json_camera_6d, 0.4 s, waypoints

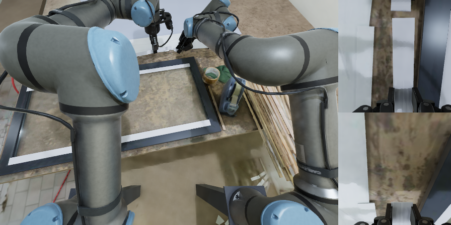R 56 -377 835, -60 45 66, 22 89 -41, 26. L -82 -357 789, 0 42 91, 26 88 -40, 26. Camera 650, 1 -41 -91
{"right": {"position": [0.056, -0.377, 0.835], "rotation": [0.770, 0.103, 0.630, 0.216, 0.886, -0.410], "gripper": 0.026}, "left": {"position": [-0.082, -0.357, 0.789], "rotation": [0.966, -0.234, 0.111, 0.259, 0.879, -0.401], "gripper": 0.026}}

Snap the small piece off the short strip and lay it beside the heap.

{"right": {"position": [0.035, -0.365, 0.850], "rotation": [0.953, -0.098, 0.287, 0.214, 0.889, -0.405], "gripper": 0.000}, "left": {"position": [-0.113, -0.341, 0.781], "rotation": [0.940, -0.309, 0.145, 0.342, 0.855, -0.391], "gripper": 0.000}}
